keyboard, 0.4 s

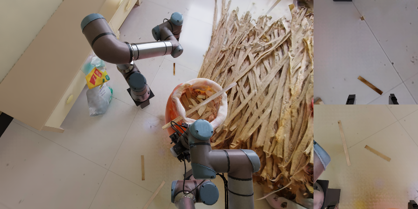R 109 857 -14, -16 96 -24, -58 11 81, 87. L 114 1069 715, -1 100 0, -53 0 84, 46. Camera 1490, 0 97 26, 100 0 0

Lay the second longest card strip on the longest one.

R> a29 f18 s61 k2 q1 l1
